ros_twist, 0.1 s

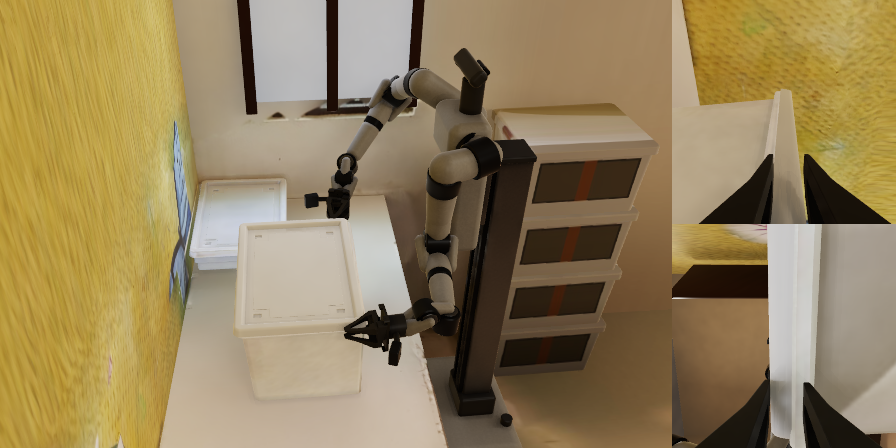R 347 -44 279, 27 96 0, 0 0 -100, 20. L 358 439 279, 100 8 -1, 1 0 100, 19. Camera 504 1585 1381, -8 -82 -56, -100 10 0

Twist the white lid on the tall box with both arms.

right_twist: {linear: {x: 0.026, y: -0.015, z: -0.005}, angular: {x: 0.04, y: 0.01, z: 0.10}}
right_gripper: {position: 0.000}
left_twist: {linear: {x: -0.036, y: -0.015, z: 0.002}, angular: {x: 0.02, y: 0.02, z: 0.12}}
left_gripper: {position: 0.000}
